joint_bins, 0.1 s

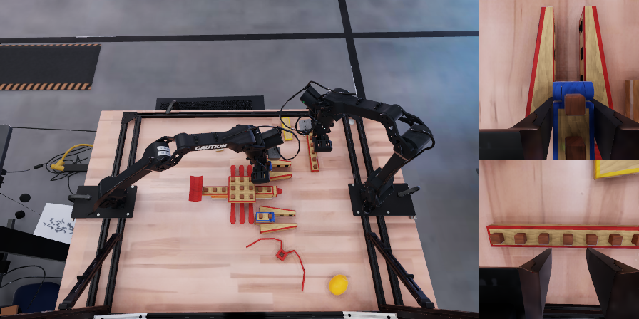R joints -51 97 64 -57 0 -51, 225 -282 72, -1 0 -100, 100 0 -1, 32. L joints 14 142 126 -55 6 13, 119 -81 52, -1 -33 -94, -100 0 1, 31. Camera -301 15 1024, 42 0 -91, -1 -100 0

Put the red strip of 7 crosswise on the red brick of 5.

128 128 128 128 128 128 100 128 127 124 132 129 128 0
